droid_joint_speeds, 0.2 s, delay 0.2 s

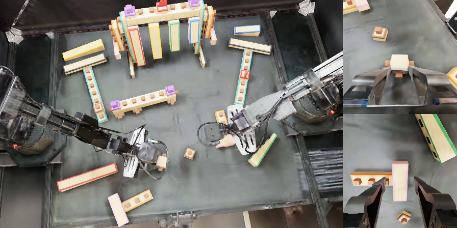R joints 17 -1 40 0 51 11, -84 -198 57, 0 -1 -100, -99 -10 0, 49. L joints -16 12 47 7 -13 -6, -129 69 33, -23 -67 -70, -95 32 0, 33. Camera -273 25 910, 32 -2 -95, -11 -99 -1

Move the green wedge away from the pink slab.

[0.63, -0.41, 0.31, 0.00, 0.08, -0.32, 0.01, 0.00, 0.00, 0.00, 0.00, 0.00, 0.00, 1.00]
